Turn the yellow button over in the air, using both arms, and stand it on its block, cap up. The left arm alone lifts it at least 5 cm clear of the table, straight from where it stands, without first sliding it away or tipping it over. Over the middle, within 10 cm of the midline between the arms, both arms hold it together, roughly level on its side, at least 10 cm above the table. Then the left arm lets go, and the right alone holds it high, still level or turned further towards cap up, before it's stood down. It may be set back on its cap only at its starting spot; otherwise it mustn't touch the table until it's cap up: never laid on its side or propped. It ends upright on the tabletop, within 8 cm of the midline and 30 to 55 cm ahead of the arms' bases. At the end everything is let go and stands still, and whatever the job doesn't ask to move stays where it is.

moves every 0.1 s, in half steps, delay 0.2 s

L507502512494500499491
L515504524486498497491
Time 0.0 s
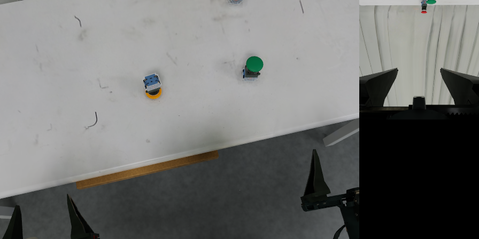C572 R567642284483502598402501483084 L443647262480506598402504480084

L523500542482496496495
L527492553485494494500
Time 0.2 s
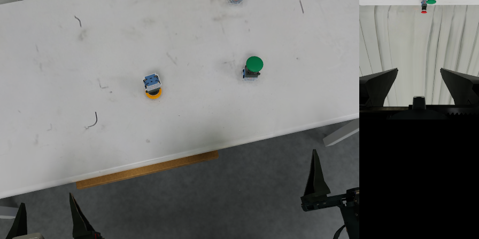C572 R567642284483502598402501483084 L445650264482513597402504481076

L531494561487494495500
L534494565491494494500
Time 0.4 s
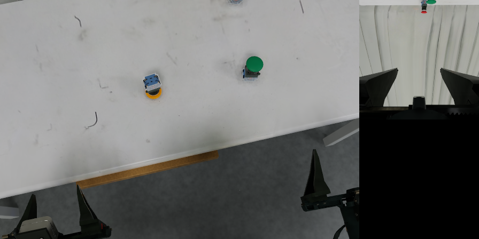C572 R567642284483502598402501483084 L448652269481522596402503480076

L531494561493496494500
L531496559491496494500
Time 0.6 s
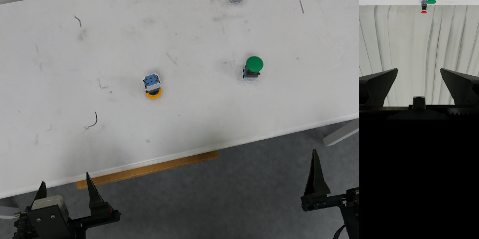C572 R567642284483502598402501483084 L452653275480528594402503479076

L537500562489496495500
L536504558489496495500
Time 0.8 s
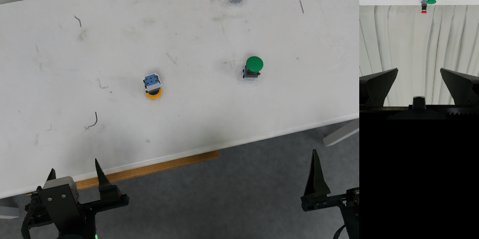C572 R567642284483502598402501483084 L455653280480531593403504478076

L534508557487496495500
L535512562485496494500
